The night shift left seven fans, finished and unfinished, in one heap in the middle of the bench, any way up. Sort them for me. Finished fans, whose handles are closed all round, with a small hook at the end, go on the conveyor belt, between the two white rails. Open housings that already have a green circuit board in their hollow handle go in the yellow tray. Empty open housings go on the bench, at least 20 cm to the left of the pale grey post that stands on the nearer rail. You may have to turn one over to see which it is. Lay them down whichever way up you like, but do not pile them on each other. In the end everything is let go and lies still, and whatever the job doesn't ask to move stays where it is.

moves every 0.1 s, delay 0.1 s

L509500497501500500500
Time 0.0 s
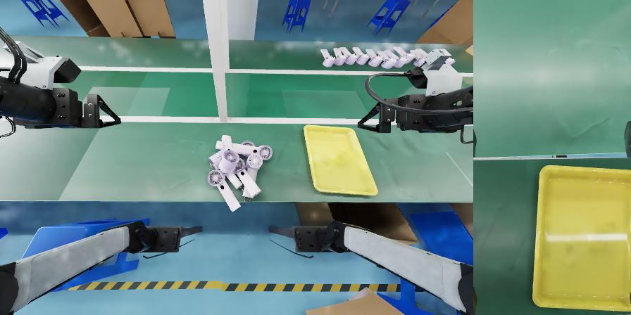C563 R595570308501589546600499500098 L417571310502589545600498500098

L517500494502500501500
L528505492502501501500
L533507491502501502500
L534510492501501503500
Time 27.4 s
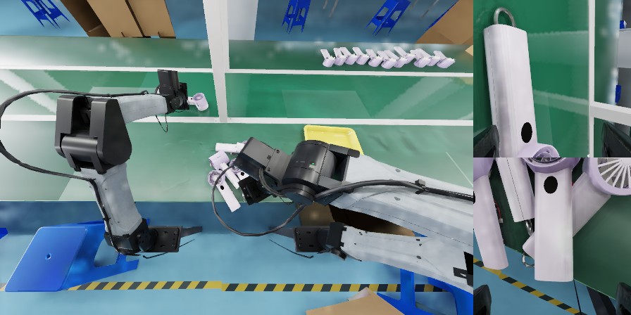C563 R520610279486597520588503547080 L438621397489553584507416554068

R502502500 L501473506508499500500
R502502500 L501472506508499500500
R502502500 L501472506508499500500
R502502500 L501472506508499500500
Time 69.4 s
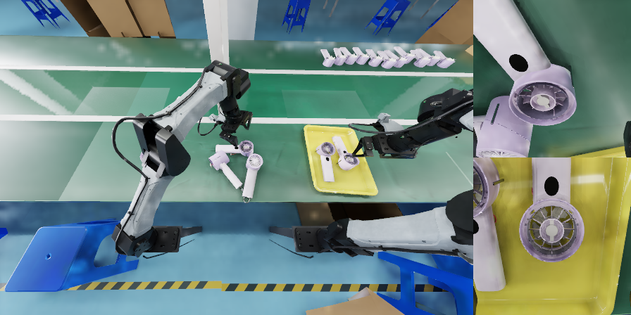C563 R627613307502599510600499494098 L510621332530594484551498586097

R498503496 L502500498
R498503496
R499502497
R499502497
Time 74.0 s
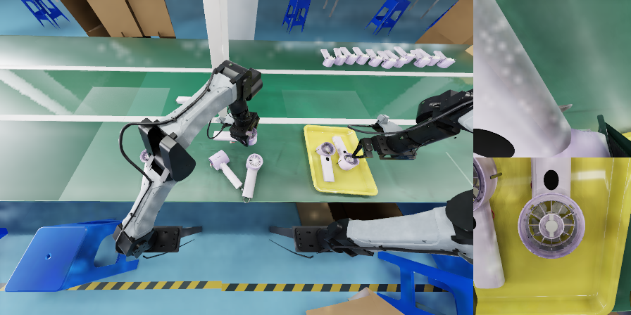C563 R626613306502600508600499494098 L518618327531594485549498587063

L497501498
L498500500
L498500500
hold
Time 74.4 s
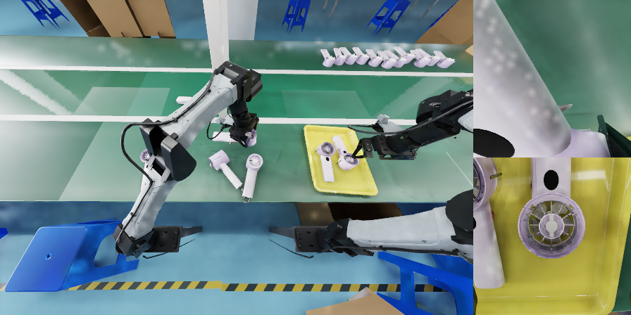C563 R626613306502600508600499494098 L517618326530594484549499587063

hold
hold
L493493501503501500490
L488485502503500500490
L476480505504500499490
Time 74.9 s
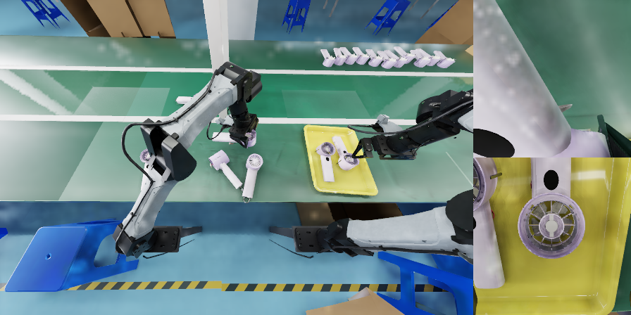C563 R626613306502600508600499494098 L516620326528594482549502587063

L468469509507500496490
L457470512507500496490
L455473516509500495490
L458480516509501496490
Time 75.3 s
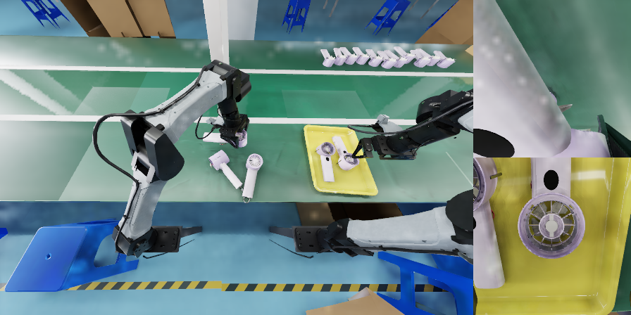C563 R626613306502600508600499494098 L506618326527594481548505588063

L460487513508502497490
L461490512507502497490
L459490512507502497490
L457489513508502497490
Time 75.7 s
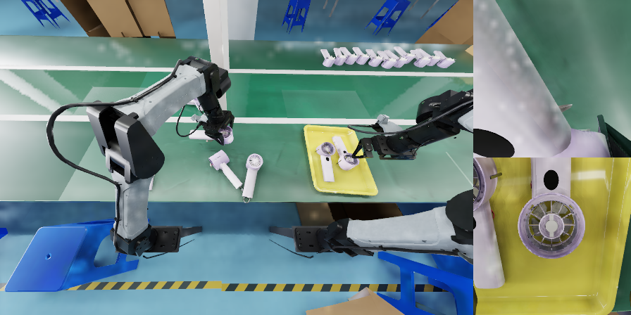C563 R626613306502600508600499494098 L492618329527594481546504589063

L457488513508502497490
L457488512508502498490
L458490511508502498490
L457492509507502499490
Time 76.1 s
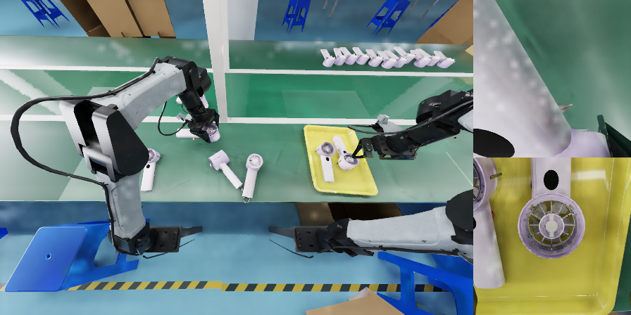C563 R626613306502600508600499494098 L478620332528594482545503589063

L456492509507502499490
R492497497501499500469 L456493510507502499490
R484494495503499499469 L456494509507502500490
R472493493504498499483 L457496508506502500490
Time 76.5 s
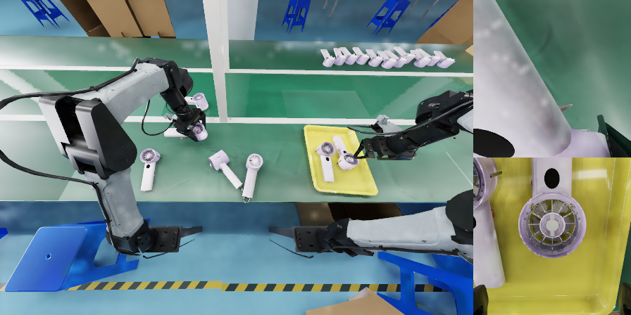C563 R626614305501600507600499494076 L464622335529594483543503590063

R464489494507497498500 L457498508506502500490
R461488496510496498500 L458501507505503500490
R460491496512496499500 L457505506503503501490
R460494497513495500500 L457506507503503501490
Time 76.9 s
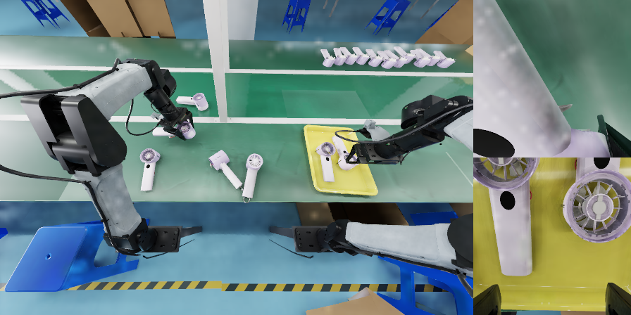C563 R614614301501600508600499499067 L451623338530594485542501591063

R459495499515494501500 L457508508502502501490
R459494501516493501500 L456509509502502502490
R459494502517492502500 L455508510502502502490
R458494502517492503500 L456508507502502502490
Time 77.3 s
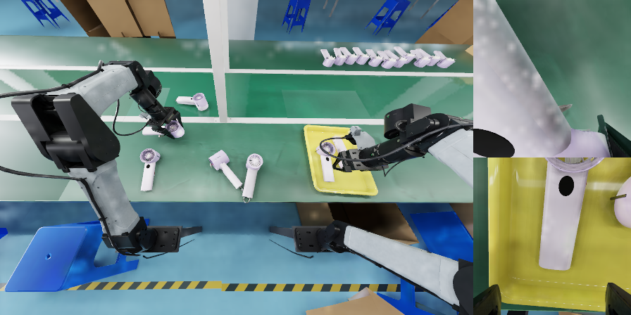C563 R600615297500599516600499507067 L438626341530595487541499591063

R458494502518492503500 L456508506501503501490
R457494502517492503500 L458510503500503501490
R457494502517492504500 L460511503500503501490
R458493503517492504500 L464511501500503501490
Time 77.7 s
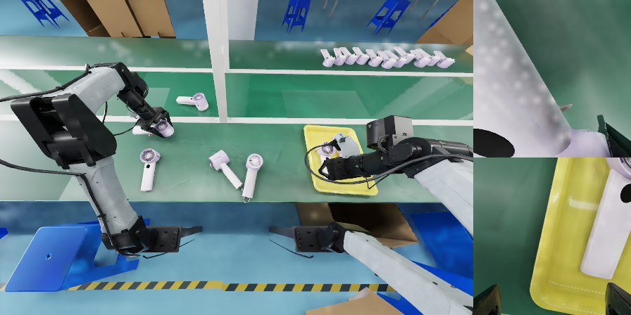C563 R587616294496596528598499518067 L424629345530595489541498591063

R458494503517493504500 L467511501500503501490
R458493503517493504500 L473511500499503501490
R459493503517494504500 L478513499499503501490
R461493504518495504500 L487514496498503501490
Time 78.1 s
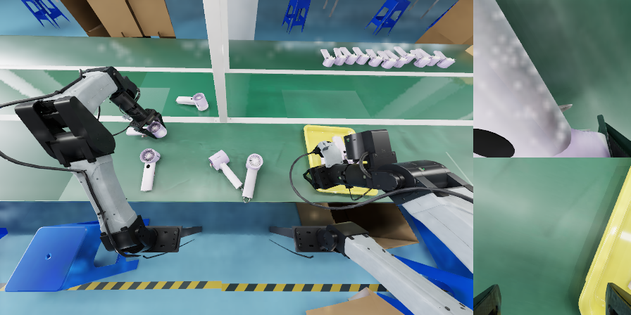C563 R572618291489592537595499531067 L414634346530595489541498591063

R461492505518496504500 L493515495
R461491506518497505500 L496514496
R461490507518497505500 L497515496
R460491507518498505500 L496511498
